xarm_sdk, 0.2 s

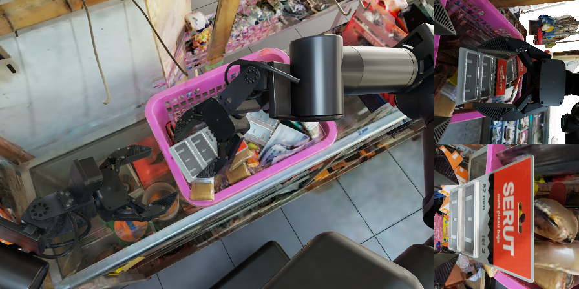R 391 -26 208, 5 68 -73, -100 5 -3, 89. L 393 16 210, -3 -90 -44, -100 4 0, 103. Camera 179 48 840, 30 -21 -93, -58 -82 0
right.set_servo_cartesian([391.4, -26.0, 208.4, -177.9, 43.2, -91.5])
right.set_gripper_position(738)
left.set_servo_cartesian([392.9, 16.4, 209.7, -179.8, -63.6, -92.2])
left.set_gripper_position(850)

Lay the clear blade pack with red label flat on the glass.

right.set_servo_cartesian([391.2, -25.9, 208.7, -177.9, 43.2, -91.6])
right.set_gripper_position(594)
left.set_servo_cartesian([393.2, 4.3, 209.1, -179.1, -63.2, -93.3])
left.set_gripper_position(846)
